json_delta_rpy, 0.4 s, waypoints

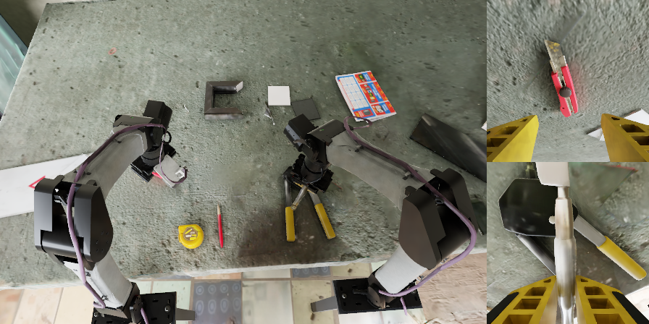R 278 -163 97, 1 -1 -100, -61 -79 0, 14. L 372 260 97, 16 20 -97, -76 64 0, 59. Camera -40 18 847, 48 -1 -88, -7 -100 -2

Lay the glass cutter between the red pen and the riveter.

{"right": {"position": {"x": -39.2, "y": 153.8, "z": -7.1}, "rotation": {"roll": -0.2, "pitch": 0.9, "yaw": 29.6}, "grip": 0.00}, "left": {"position": {"x": 44.3, "y": 40.2, "z": 6.6}, "rotation": {"roll": -0.2, "pitch": 0.3, "yaw": 7.9}}}
